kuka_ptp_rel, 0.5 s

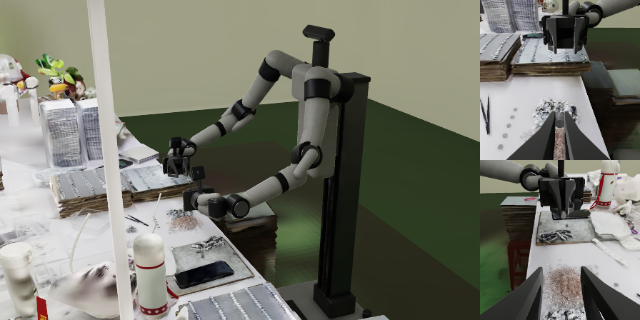R joints -22 24 -26 -66 29 -18 -77, 509 -36 146, 1 99 -10, 100 -1 0, 32. L joints -19 22 -5 -60 20 -18 -95, 517 127 142, 0 -99 -13, -100 0 0, 8. Camera 928 1692 845, -33 -88 -34, -94 35 0

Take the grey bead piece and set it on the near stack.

R: PTP_REL {A1 0.11, A2 -7.09, A3 0.63, A4 4.26, A5 -2.52, A6 -0.85, A7 1.34}
R: GRIP(32.3)
L: PTP_REL {A1 -0.23, A2 -2.49, A3 -5.91, A4 0.93, A5 3.76, A6 -1.45, A7 4.38}
L: GRIP(4.5)
